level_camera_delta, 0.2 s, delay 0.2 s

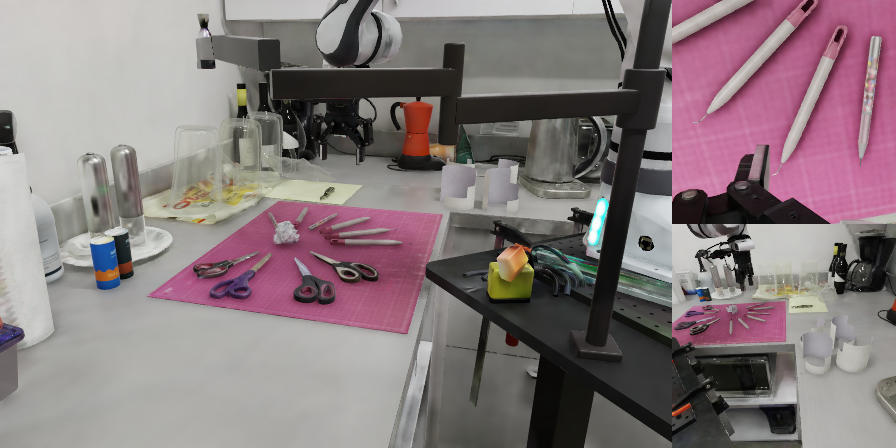R 12 254 1159, -2 100 0, -88 -2 47, 87. Camera 413, 0 33 95, 100 0 0

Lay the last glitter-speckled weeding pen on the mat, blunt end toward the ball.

R505498495500503498501
